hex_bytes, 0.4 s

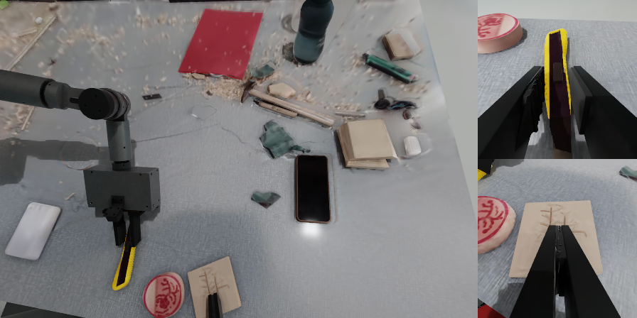R -83 525 -90, -22 64 73, 96 0 30, 0. L -289 539 35, -6 57 -82, -100 0 8, 24. Camera 561, -7 92 38, 100 7 0

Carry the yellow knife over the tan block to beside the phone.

800800800800800800FFF87F7FC7A7800800800FFF
